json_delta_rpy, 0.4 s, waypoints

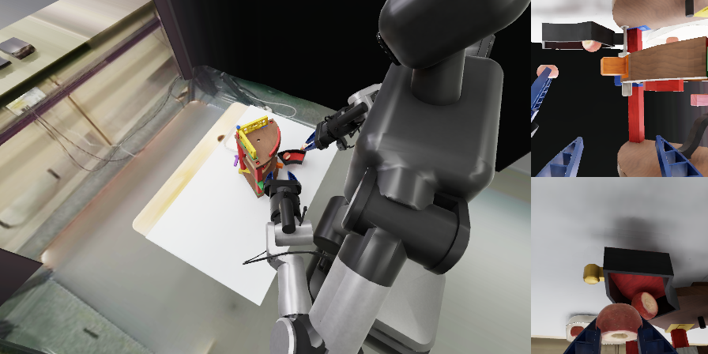R 257 -202 102, 51 13 -85, -26 97 -1, 24. L 275 9 171, 46 -80 -39, 87 50 1, 54. Camera 104 436 910, 24 -45 -86, -88 -47 0

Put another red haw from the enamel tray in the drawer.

{"right": {"position": {"x": 0.1, "y": 18.5, "z": -19.7}, "rotation": {"roll": 0.1, "pitch": 0.3, "yaw": 0.1}, "grip": 0.16}, "left": {"position": {"x": 0.2, "y": 0.0, "z": 0.1}, "rotation": {"roll": -0.1, "pitch": 0.0, "yaw": 0.0}, "grip": 0.54}}
